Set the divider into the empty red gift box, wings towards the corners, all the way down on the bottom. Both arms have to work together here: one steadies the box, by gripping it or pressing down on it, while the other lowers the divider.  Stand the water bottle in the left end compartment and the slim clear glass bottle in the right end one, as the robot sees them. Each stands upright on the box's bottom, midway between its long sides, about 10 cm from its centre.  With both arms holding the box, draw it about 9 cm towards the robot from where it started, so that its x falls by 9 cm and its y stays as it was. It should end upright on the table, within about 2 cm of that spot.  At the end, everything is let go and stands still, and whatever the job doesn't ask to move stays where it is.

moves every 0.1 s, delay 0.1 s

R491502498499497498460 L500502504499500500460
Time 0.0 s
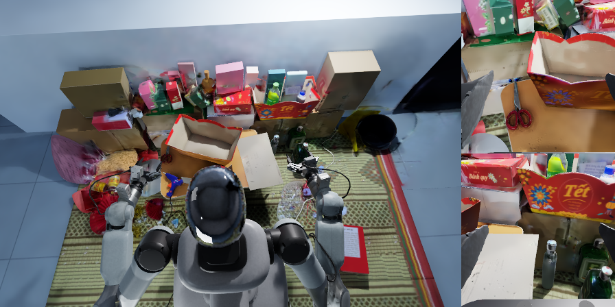C563 R569760387473528592596500528093e583767231 L400762379521529593598498479093e387758221

R482505497497495497460 L501504507498501500460
R471508495495491495460e530475498 L501506511497501499461e476487512
R465509494495489494468e539468500 L501508513496501499479e471482514
R469509494495490494480 L501508509496501500491
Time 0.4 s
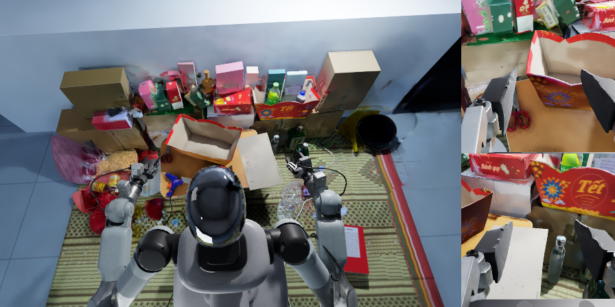C563 R560763385466534588593496537046e590762232 L401764383522532592597496478049e381756224

R469508494495491494489 L501509511496501499500
R466508494495490494500e535472513 L501509516495501499500e472483522
R465507495496489494500e538467516 L501509516495501499500e468476523
R465511493494489493500 L501511516495502500500
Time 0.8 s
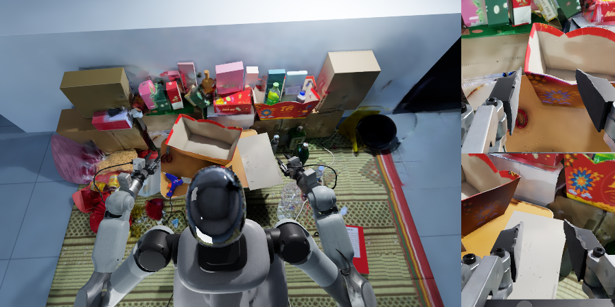C563 R547766383458543580586491550035e603752237 L401766388524537590597494476047e371751232

R464511493494489493500 L501514518494502499500
R465507494496489494500e533470530 L500511518494501499500e474477528
R465507494495489495500e536462536 L500511518494501499500e473469529
R464511492494489493500 L501513519494502499500
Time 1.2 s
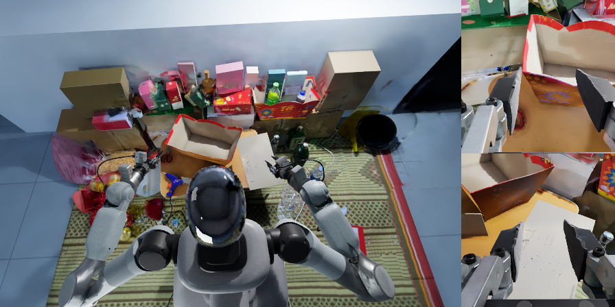C563 R534770380451552570578489562035e615741249 L403770395528543586596489474047e361742242

R467509493495490493500 L499512518495501499500
R466508493495489494500e528452553 L499511518495501500500e481469531
R465509494495488494500e528428566 L501511519494502499500e479459536
R469511494495489493500 L499511518494502500500
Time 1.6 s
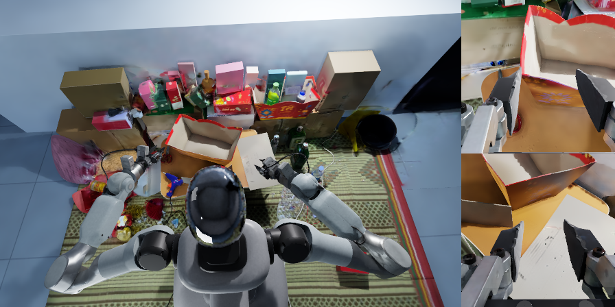C563 R520773377446561558566488574035e623719271 L404774403531549581595485472047e353731255

R471512494495490492500 L497512518494501500500
R470512493495489491500 L499512519494501499500
R473514493495489491500 L497511518495501500500
R470513494495489493500 L498512519495501500500
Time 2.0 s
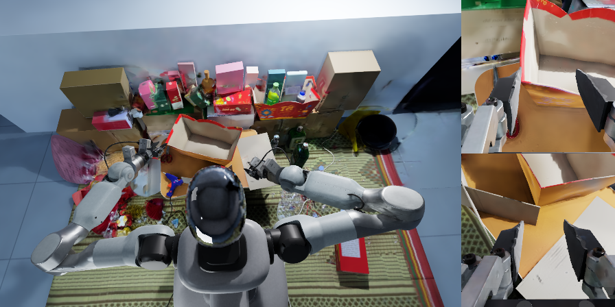C563 R507777374445570546554488583035e620684301 L403779410533555576594482472047e349722268

R468512495495489493500 L501510522495501498500
R470510496496490493500 L501507520495501498500e507523523
R470512496496490494500 L499508520495501499500e505513525
R469515496495489493500 L499510521495501499500
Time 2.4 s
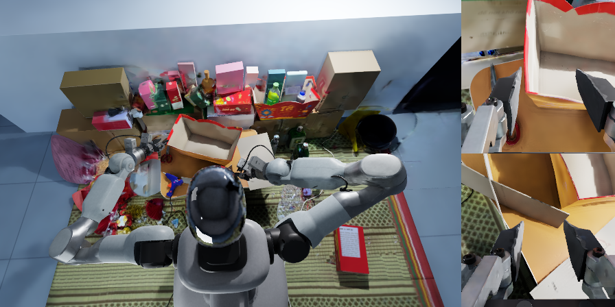C563 R495782371446578533541489591035e606672322 L404782417536560571593478471047e352734276

R472515497495490494500 L500510519495501498500
R472516498495490494500 L500509518495501499500e504502524
R472520497495489493500 L499509518495500499500e500488526
R474519498496490494500 L499509515496500499500
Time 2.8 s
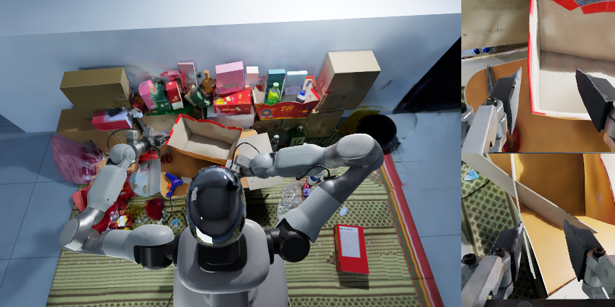C563 R484789368450585519525493597035e592669337 L405786424539564566592474471047e354737286

R478517499496492495500 L497507512497500500500
R482515499496494496500 L499506508497501500500e500490514
R485513500497494497500 L500504506
R488511500498495497500 L498503505
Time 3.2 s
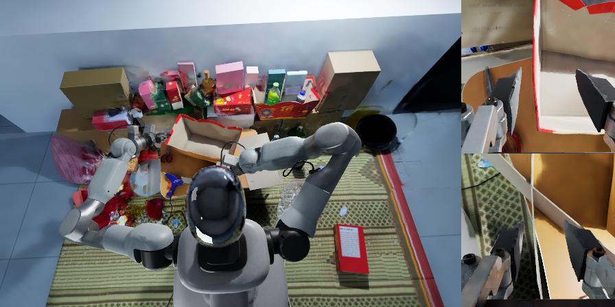C563 R476796366454589509514498599035e578669347 L405788428540566564592472471047e354733292

R491509501499497498500 L500503504499500500500
R493505500499498499500 L500503503e498488507
R495505499499498499500e486496505 L500502503498500499500e498486507
R494504500499498499500e484495505 L498503502
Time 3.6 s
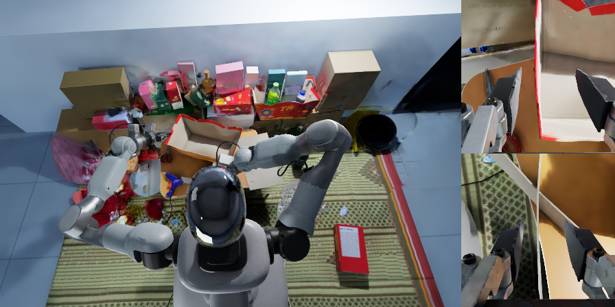C563 R473798366455589506511499599035e573670350 L405788429541566563591471471047e353732294

R495505500499498498500 L499503503
R495505501499498498500 L501503503
R494506500499497498500 L501503503499501500500e500491508
R496503500 L499502502e499487507
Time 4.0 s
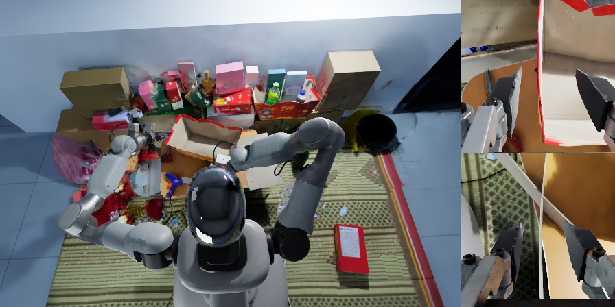C563 R471800366458591503508500600035e569669351 L406789431542567562591470471047e353730296

R498501501 L497501501
L498501500
hold
hold
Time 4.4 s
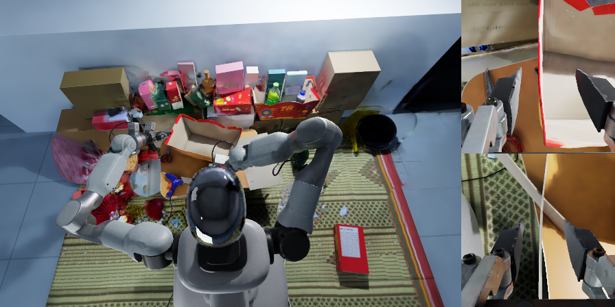C563 R471801366458591503507500600035e567670352 L405789431541567562591471471047e354728298

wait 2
R501506500500501500500 L503505504
R501513500 L507510509
R502521499500502500500 L511517514
R502525499500503500500 L512519517e509503521
R502527498 L512521517e510501522
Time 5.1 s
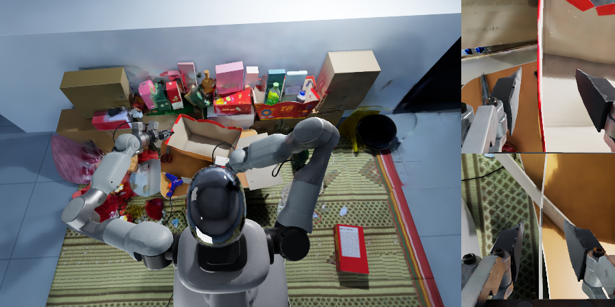C563 R471807366458591504510500600035e566674354 L409795436542567562591470471047e356730302

R502527499 L511520517
R502522500 L509517514
R502517501e503518505 L507513512
R501509501500500500466e505512503 L502506507500500500460
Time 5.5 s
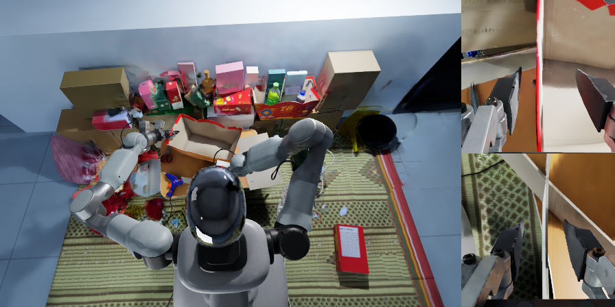C563 R471816365458591504510500600035e565680357 L413801441541567562591471471047e359732309

R500503501500501500466 L501502503500500500460e501495505
R500499502500501500475 L499500501500500501462e499494502
R500499501500500500494 L499500500500500501481
hold
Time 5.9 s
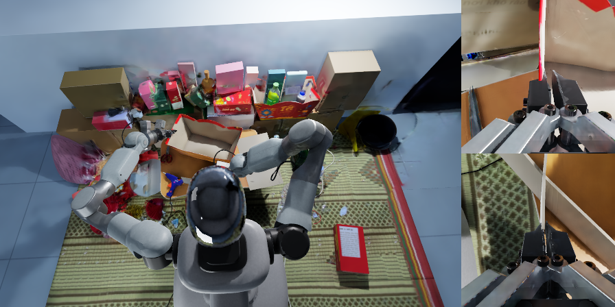C563 R471817365458591504510500599002e565682358 L413802442541567562591471471003e359731310

hold
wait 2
R499492498
R498484495
R496473491
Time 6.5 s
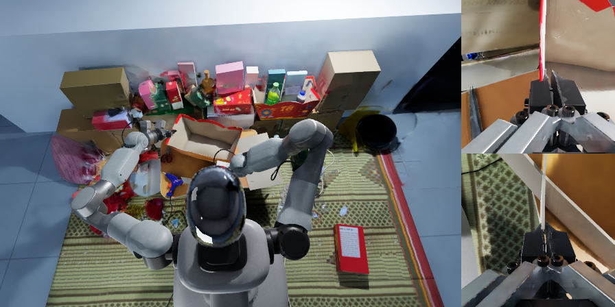C563 R471813364458591504510500599002e566679356 L413802442541567562591471471003e359730310

R496467489 Le499491503
R496472490 Le499489504
R497471492
R498467492
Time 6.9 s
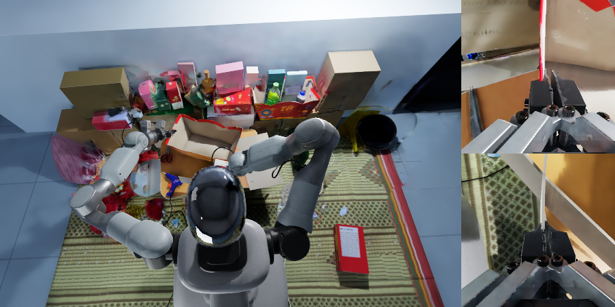C563 R470803361459591504510500599002e569672353 L413802442541567562591471471003e359729311

R497465494
R498465496
R499464498e500467479 Le499489504
R498465500e496465478 Le499488504
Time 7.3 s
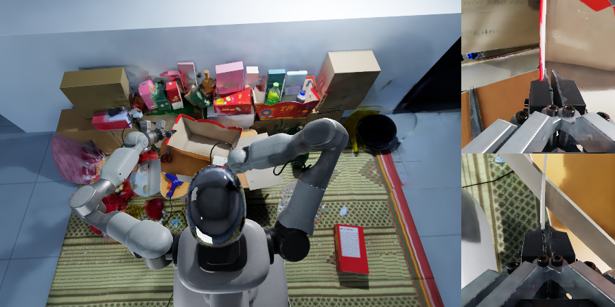C563 R469788360458591504511501599002e571664347 L413802442541567562591471471003e359728311

R501472500
R502478499
R500481499
R499484500e492479485
